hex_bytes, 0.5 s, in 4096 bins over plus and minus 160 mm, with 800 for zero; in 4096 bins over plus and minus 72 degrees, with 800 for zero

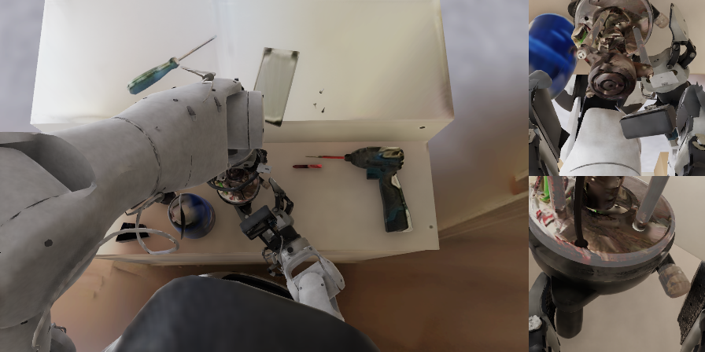R -25 935 186, -54 13 83, 80 -21 56, 95. L -52 775 201, -1 100 1, 100 1 3, 85. Camera 984, 0 97 23, 100 0 0

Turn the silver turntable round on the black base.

7FE8027FD8008008005308007FD89D8067FC7F6480
